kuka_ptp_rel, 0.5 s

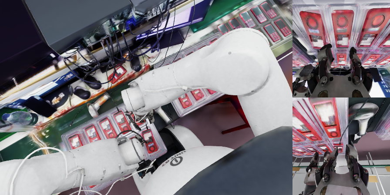R joints 37 -98 -54 -96 116 39 23, 273 4 68, -26 5 -97, -16 -99 0, 23. L joints -34 -77 54 -133 79 -33 -19, 209 115 49, 4 -2 -100, 4 100 -1, 51. Camera 235 25 849, 16 -10 -98, -51 -86 0

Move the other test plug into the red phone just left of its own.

R: PTP_REL {A1 -1.32, A2 -0.94, A3 0.23, A4 -0.21, A5 2.40, A6 -0.30, A7 -2.61}
R: GRIP(23.6)
L: PTP_REL {A1 1.14, A2 -0.12, A3 -0.04, A4 -1.45, A5 -0.58, A6 0.62, A7 -1.30}
L: GRIP(50.5)
